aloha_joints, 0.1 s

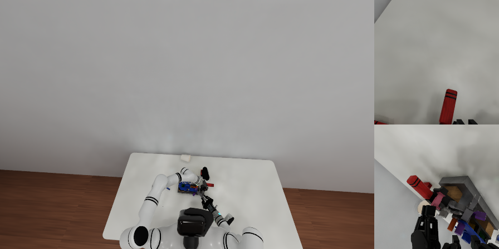R joints -32 105 -139 -101 38 -5 113, 281 -88 132, 79 46 -41, -62 61 -49, 21. L joints -84 -109 157 41 67 41 217, 371 -114 106, 9 -40 -91, -98 -20 -1, 12. Camera -51 22 1338, 66 3 -75, 4 -100 0
[-1.473, -1.906, 2.745, 0.717, 1.164, 0.710, 3.779, 0.19, -0.557, 1.833, -2.433, -1.766, 0.666, -0.084, 1.974, 0.34]

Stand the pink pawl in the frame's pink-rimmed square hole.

[-1.470, -1.915, 2.744, 0.703, 1.162, 0.709, 3.789, 0.00, -0.557, 1.833, -2.433, -1.766, 0.666, -0.084, 1.974, 0.35]
